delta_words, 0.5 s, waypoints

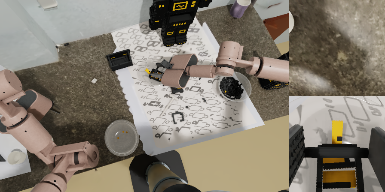R 55 755 361, -64 69 35, 47 -1 88, 49. L -385 711 118, 2 100 0, 56 -1 83, 82. Camera 833, 0 96 30, 100 0 0

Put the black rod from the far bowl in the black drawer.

R left 119 up 39 away 103 tipaway 2 cw 16 tipleft 9 close 43 L right 0 tipaway 0
